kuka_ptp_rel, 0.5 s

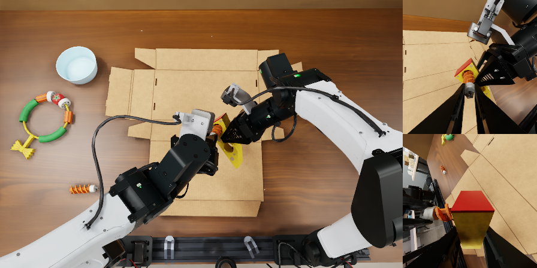R joints 17 103 69 -54 -44 -28, 271 -39 129, -19 68 -71, 65 -45 -61, 32. L joints -48 67 37 -8 -12 -29, 251 6 177, 65 -46 -60, -36 -89 29, 17. Camera 65 30 788, 30 0 -95, -1 -100 0

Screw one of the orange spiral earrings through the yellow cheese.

R: PTP_REL {A1 0.43, A2 -0.73, A3 -0.25, A4 -0.05, A5 0.01, A6 0.57}
R: GRIP(19.9)
L: PTP_REL {A1 -0.25, A2 -0.11, A3 -0.39, A4 0.47, A5 -0.33, A6 58.95}
L: GRIP(3.2)
